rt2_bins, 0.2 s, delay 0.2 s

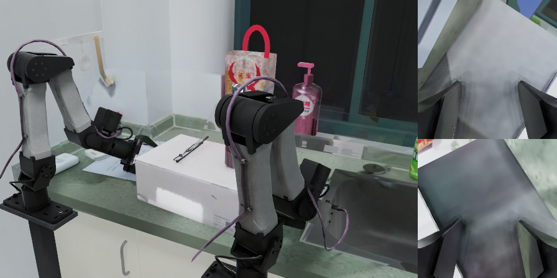R 277 -241 75, 77 48 -42, -50 3 -87, 65. L 312 139 68, 64 -62 -46, 56 -4 83, 66. Camera -618 -555 621, 81 45 -39, 48 -87 0

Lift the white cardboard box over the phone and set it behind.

0 129 127 132 128 128 127 62 129 130 130 129 128 130 61
